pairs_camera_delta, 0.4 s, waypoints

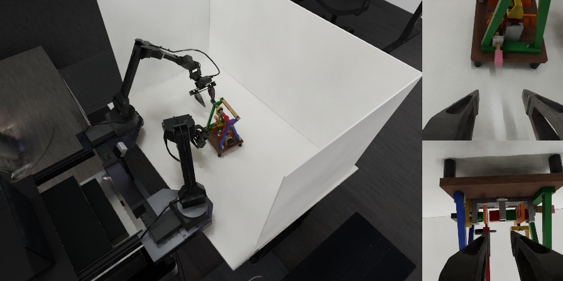R -16 -31 1386, 69 2 72, -49 -73 49, 22. L -14 -200 1528, 39 91 15, -86 42 -29, 49. Camera 1231, 0 -58 -81

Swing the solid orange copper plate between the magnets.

R: position x=+15 y=+14 z=+5 rotation rx=+1.0 ry=+3.0 rz=-3.3 grip=-1 | L: position x=+0 y=+0 z=+0 rotation rx=-0.1 ry=+0.0 rz=+0.1 grip=+1
